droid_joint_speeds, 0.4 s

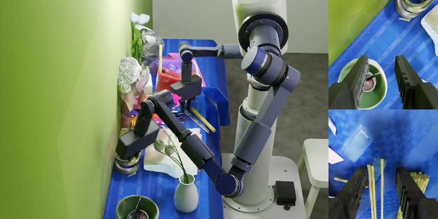R joints -98 100 74 -111 -14 94 63, 260 -174 14, 0 1 -100, -79 -62 0, 25. L joints 46 53 -52 -110 -50 91 0, 432 394 232, 23 -22 -95, -71 -70 -1, 24. Camera 221 1793 1552, 5 -78 -62, -100 -7 0

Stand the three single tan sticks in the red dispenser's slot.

[0.00, 0.00, 0.00, 0.00, 0.00, 0.00, 0.00, 0.68, 0.03, 0.50, 0.35, 0.10, 0.72, 0.03, -1.00, 0.70]
